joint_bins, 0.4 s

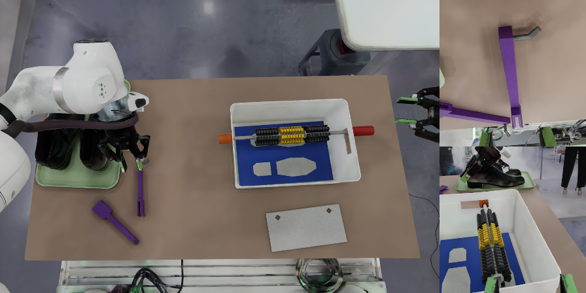R joints -58 18 27 -115 62 86 -136, 538 -458 224, 18 97 -19, 98 -17 8, 50. L joints -9 21 -4 -102 -10 84 -14, 431 250 91, -68 -5 -73, 8 -100 0, 36. Camera 305 3 847, 23 -1 -97, -2 -100 0

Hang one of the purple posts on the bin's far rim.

128 128 128 128 128 128 128 154 125 118 128 93 124 153 129 112
